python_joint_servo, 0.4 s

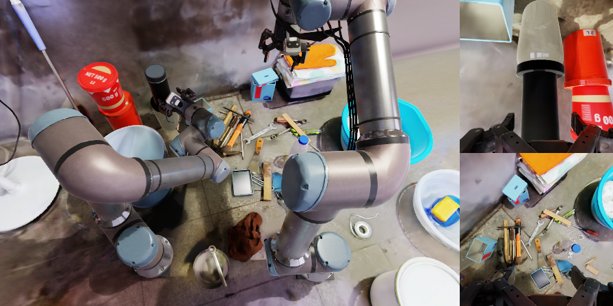R joints 94 -79 57 -68 -90 211, 532 -130 478, 1 0 -100, -44 -90 0, 87. L joints 46 -82 128 -143 -14 -83, 586 284 263, 70 68 -23, -70 72 0, 88. Camera -146 29 1061, 50 -1 -86, 2 -100 2
right.servo_j([1.646, -1.382, 0.987, -1.188, -1.577, 3.689])
right.gripper.move(0.087)
left.servo_j([0.805, -1.434, 2.240, -2.488, -0.240, -1.447])
left.gripper.move(0.088)

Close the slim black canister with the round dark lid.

right.gripper.move(0.088)
left.servo_j([0.793, -1.446, 2.242, -2.442, -0.236, -1.484])
